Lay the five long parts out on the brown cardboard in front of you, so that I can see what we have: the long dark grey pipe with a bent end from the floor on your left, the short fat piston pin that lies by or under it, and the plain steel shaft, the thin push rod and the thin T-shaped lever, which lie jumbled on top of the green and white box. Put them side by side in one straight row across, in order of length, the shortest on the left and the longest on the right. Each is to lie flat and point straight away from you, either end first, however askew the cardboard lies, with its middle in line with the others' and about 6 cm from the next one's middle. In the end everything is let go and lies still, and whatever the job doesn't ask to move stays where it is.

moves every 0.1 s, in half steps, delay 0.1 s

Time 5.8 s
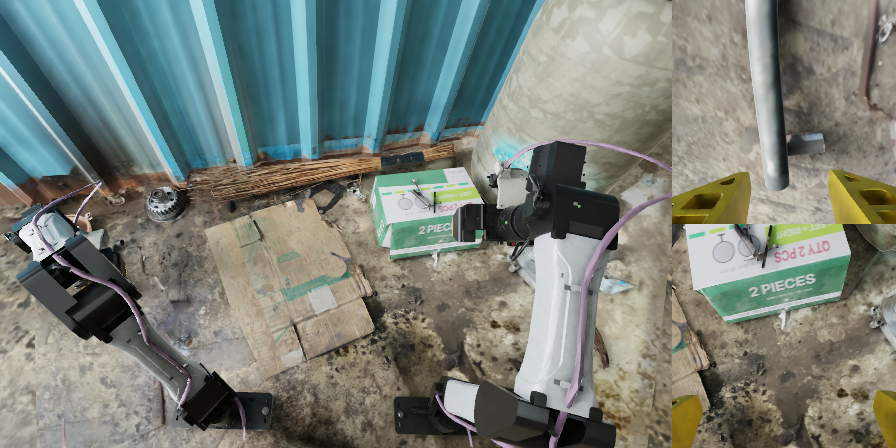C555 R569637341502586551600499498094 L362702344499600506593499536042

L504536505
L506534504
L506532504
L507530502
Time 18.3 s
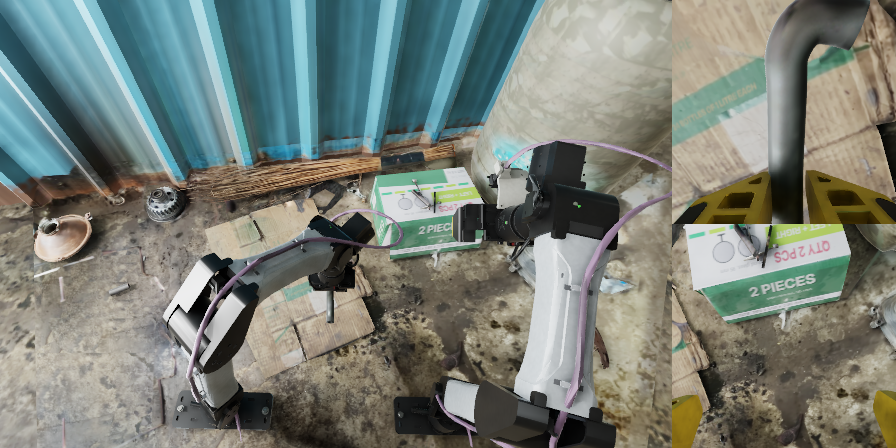C555 R569637341502586551600499498094 L498696340501599514600499499017

L518562514503494503490
L513566510500496504490
L508564503498496507490
L507558502498498507490
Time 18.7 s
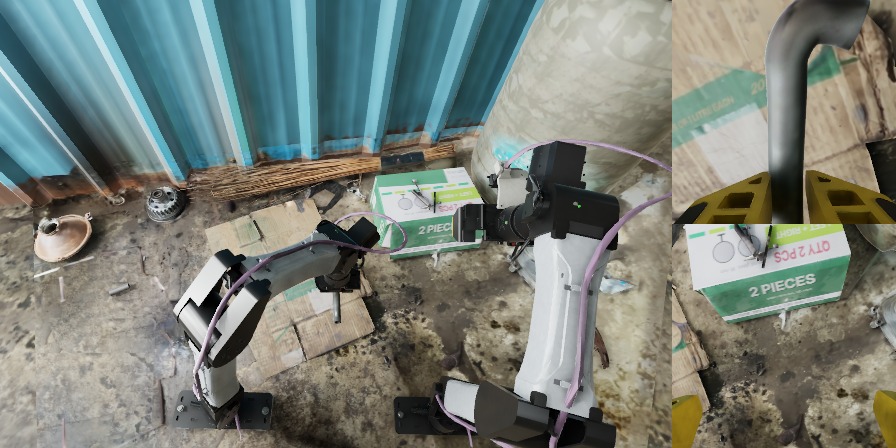C555 R569637341502586551600499498094 L501701342503599516600497501017

L504550500498498507490
L500548500498498507490
L496550501498498507490
L496552500497498508490
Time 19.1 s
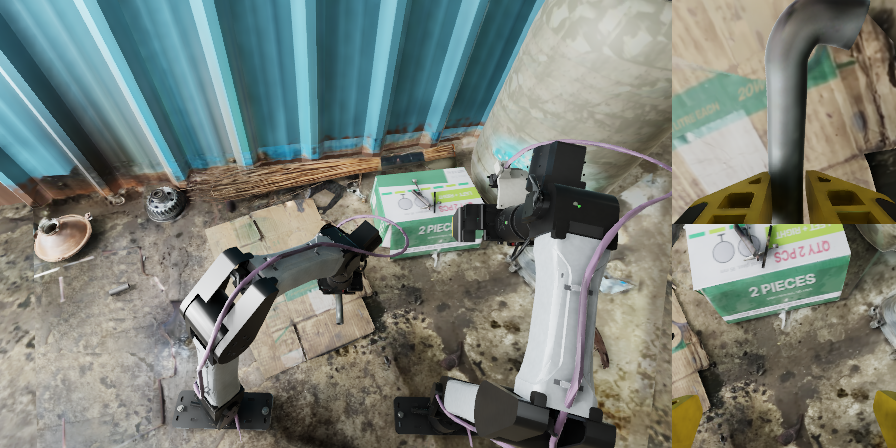C555 R569637341502586551600499498094 L502704343503599517600496501017

L495554498497498508490
L495550498497498508490
L493544498497498508490
L495538498497500508490
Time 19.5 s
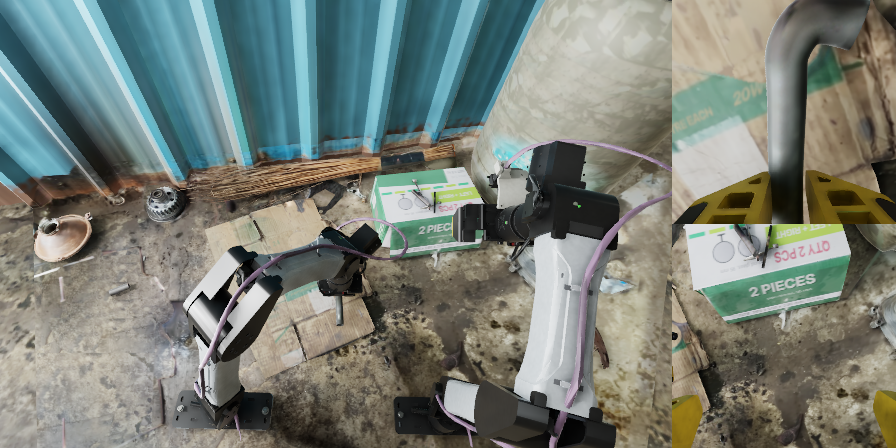C555 R569637341502586551600499498094 L502706343503599517600496502017

L495534498497500508490
L492534497497500508490
L492534497497500510490
L492530497497500508490
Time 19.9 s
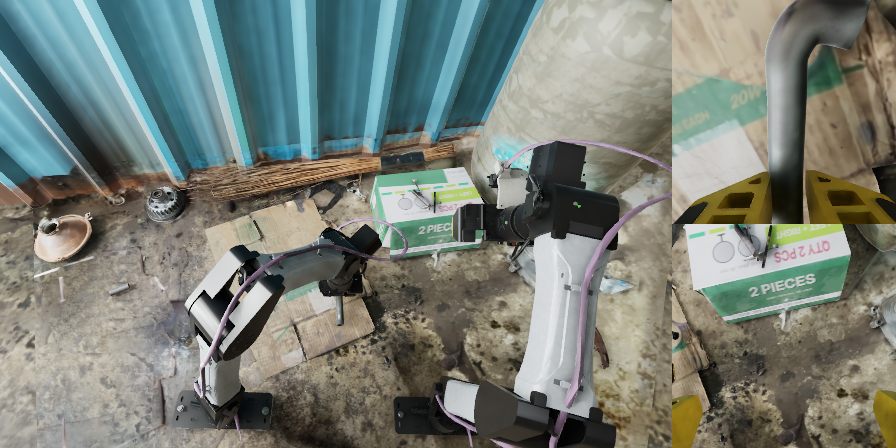C555 R569637341502586551600499498094 L502708343503599516600497502017

L495518498498500505490
L497506499
hold
hold
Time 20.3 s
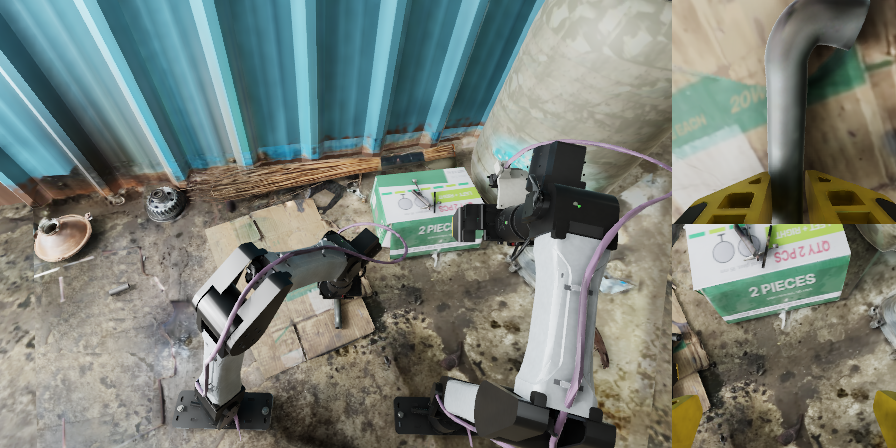C555 R569637341502586551600499498094 L501711342500599515600500502017

hold
hold
L500498500500498500522
L500498500500498500522
L500498500500500500519
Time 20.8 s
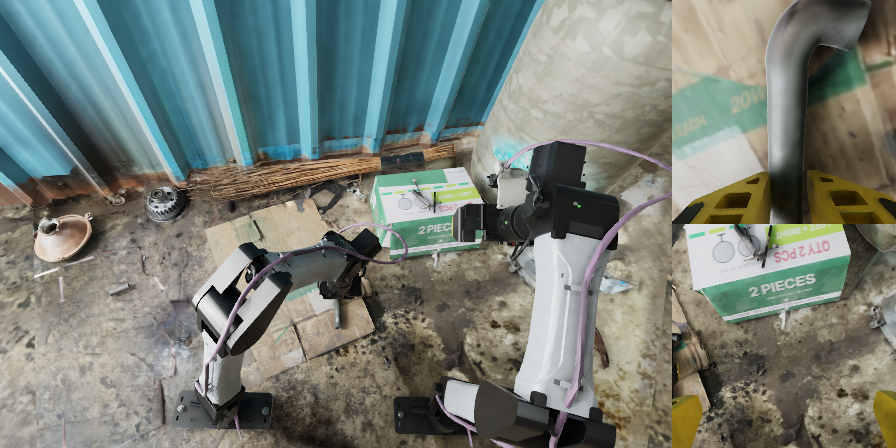C555 R569637341502586551600499498094 L501711342500599515600500502028

hold
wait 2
L502472499
L502446499
L492404501
